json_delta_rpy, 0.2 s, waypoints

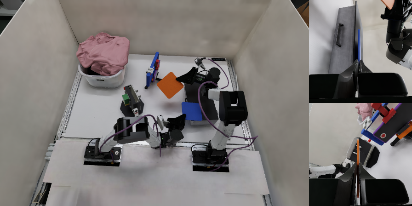R 403 -109 213, 32 95 3, 55 -15 -82, 4. L 212 -145 108, 97 -22 -6, 3 -15 99, 4. Camera -200 26 988, 49 0 -87, 4 -100 2

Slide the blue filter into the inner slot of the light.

{"right": {"position": {"x": -1.0, "y": 2.1, "z": 0.1}, "rotation": {"roll": 0.0, "pitch": 0.0, "yaw": 0.4}, "grip": 0.00}, "left": {"position": {"x": -7.6, "y": 30.5, "z": 49.6}, "rotation": {"roll": 5.4, "pitch": -0.3, "yaw": 3.9}, "grip": 0.00}}
